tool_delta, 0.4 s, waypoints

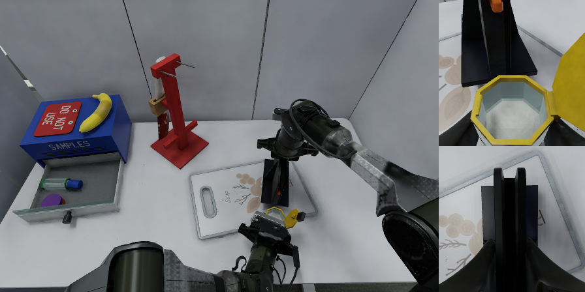R 166 543 397, 6 96 28, 98 0 -19, 20. L 137 642 252, 37 47 80, 91 0 -42, 51. Camera 699, -1 78 63, 100 2 0

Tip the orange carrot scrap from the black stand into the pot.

R495500498500502500480 L501499500501501500460
